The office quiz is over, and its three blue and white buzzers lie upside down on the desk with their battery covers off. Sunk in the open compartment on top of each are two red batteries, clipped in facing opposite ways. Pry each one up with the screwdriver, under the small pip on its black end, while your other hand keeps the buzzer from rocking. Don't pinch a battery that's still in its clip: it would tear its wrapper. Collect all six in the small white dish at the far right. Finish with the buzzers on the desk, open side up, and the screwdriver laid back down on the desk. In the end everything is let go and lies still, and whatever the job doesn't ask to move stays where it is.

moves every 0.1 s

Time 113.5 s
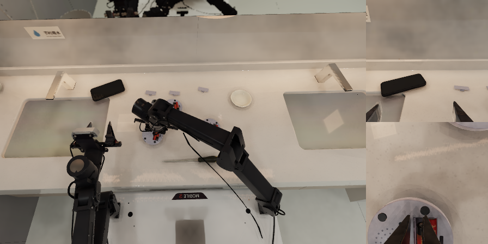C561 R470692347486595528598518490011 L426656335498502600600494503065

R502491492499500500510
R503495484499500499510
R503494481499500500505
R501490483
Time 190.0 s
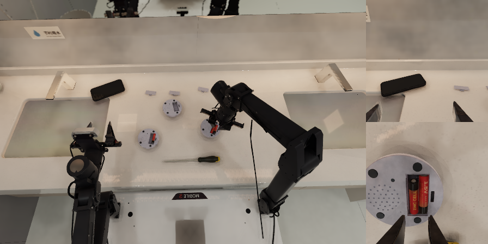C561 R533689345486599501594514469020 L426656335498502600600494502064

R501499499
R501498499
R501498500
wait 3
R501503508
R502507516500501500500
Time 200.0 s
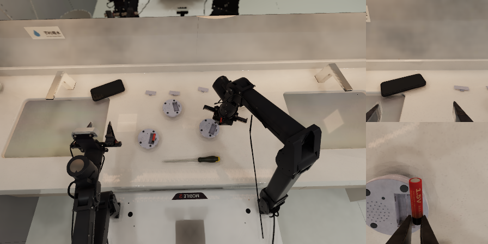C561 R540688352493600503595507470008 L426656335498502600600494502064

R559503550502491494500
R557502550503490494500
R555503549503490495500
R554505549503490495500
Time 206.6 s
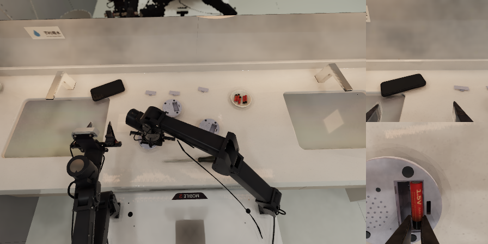C561 R468695332489599512599512493009 L426656335498502600600494502064

hold
hold
R500498500
R501495500
R501490501
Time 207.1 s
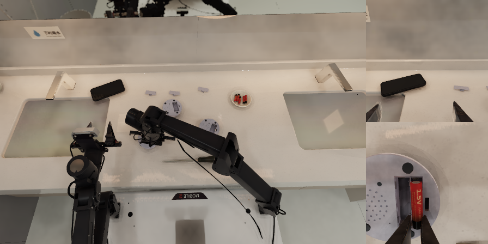C561 R468693332489599512599512493009 L426656335498502600600494502064

R501489501
R513488506501501497500
R525488511502502494500
R546492523503502495500
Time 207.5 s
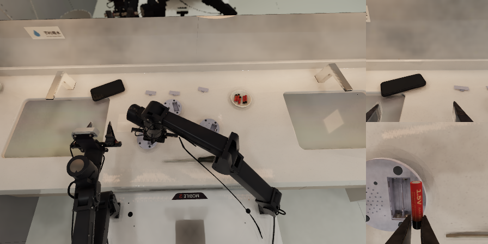C561 R473689333493599512599508493009 L426656335498502600600494502064

R562495533504501496500
R566497540505501498500
R564499540505501499500
R562501536504500498500
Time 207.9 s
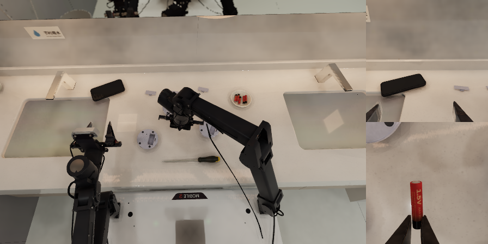C561 R499688347496599515599505490009 L426656335498502600600494502064

R563501536504499498500
R564501536503499498500
R564500536503499498500
R564501534503499498500
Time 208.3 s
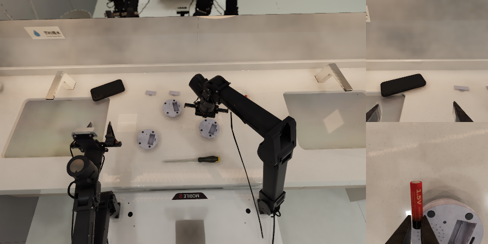C561 R524688361499598518599503489009 L426656335498502600600494502064

R564501533503498498500
R564501534502499497500
R564501535502499497500
R563503534502499497500
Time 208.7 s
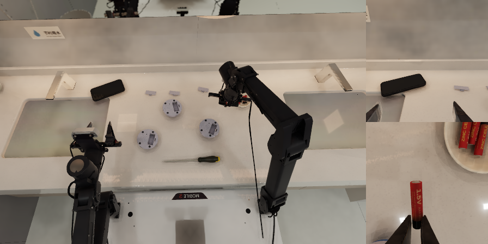C561 R549687374502598520599501488009 L426656335498502600600494502064

R562506533502498498500
R552516528502498498500
R542526524502499497500
R524526516
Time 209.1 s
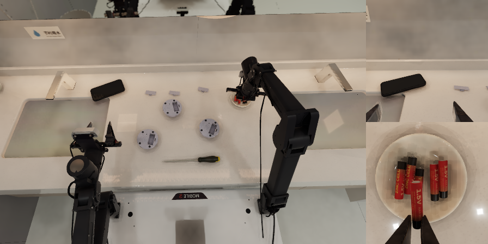C561 R568693384504598521599498488009 L426656335498502600600494502064

R514521511
R506511507
R502506505
R501504503
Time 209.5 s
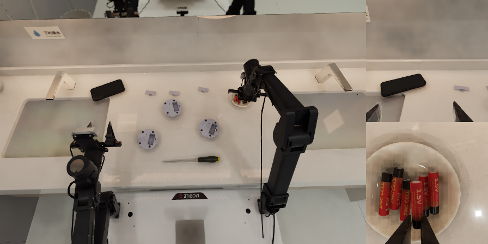C561 R570697386505597522599498489009 L426656335498502600600494502064

R501503503
R501504502
R501504502
R501502502
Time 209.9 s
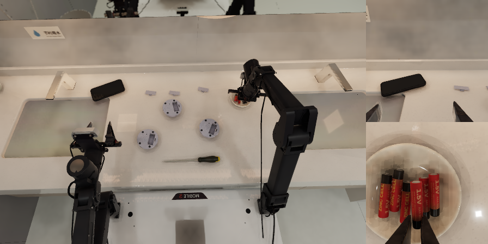C561 R570697386505597522599498489009 L426656335498502600600494502064

hold
hold
hold
hold
R500500501501500500507
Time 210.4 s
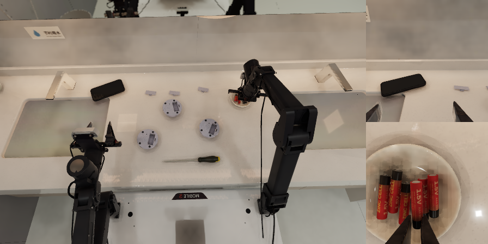C561 R570698386505597522599498489010 L426656335498502600600494502064

R500500500501500500507
R500500500500500500505
hold
hold
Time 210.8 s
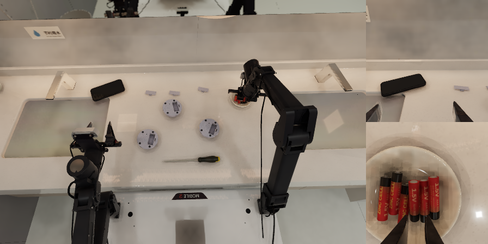C561 R570698387505597523599498489015 L426656335498502600600494502064

hold
R499485498
R497470497
R500453485
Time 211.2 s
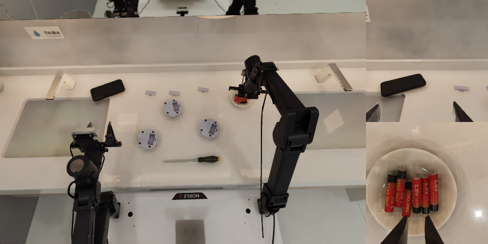C561 R570691386504597523599498489015 L426656335498502600600494502064

R504444472
R507453468
R508468471
R505487483
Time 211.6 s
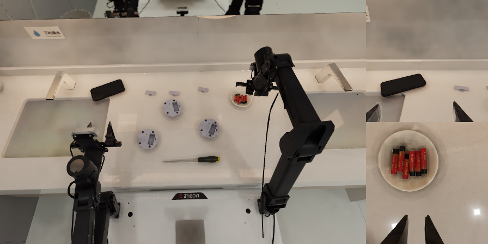C561 R573674377505597524599498488015 L426656335498502600600494502064

R502497493
R500501498
hold
hold
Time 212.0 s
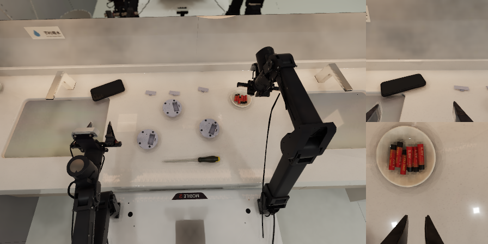C561 R573673376505597523599498488015 L426656335498502600600494502064

hold
hold
hold
hold
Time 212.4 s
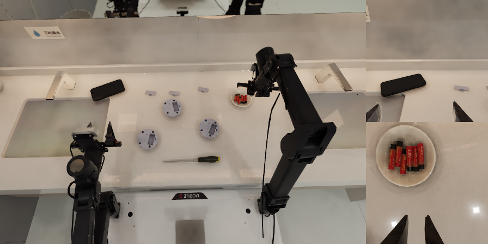C561 R573674376505597523599498489015 L426656335498502600600494502064

hold
hold
hold
hold
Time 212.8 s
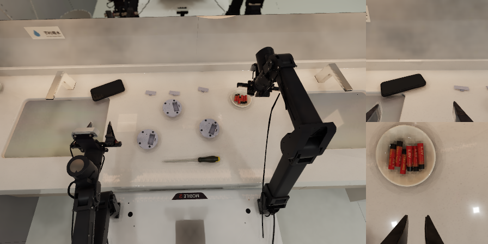C561 R573674376505597523599498489015 L426656335498502600600494502064

hold
hold
hold
hold
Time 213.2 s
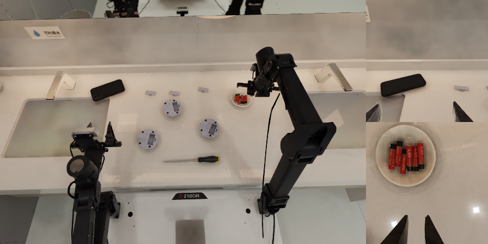C561 R573674376505597523599498489015 L426656335498502600600494502064

done
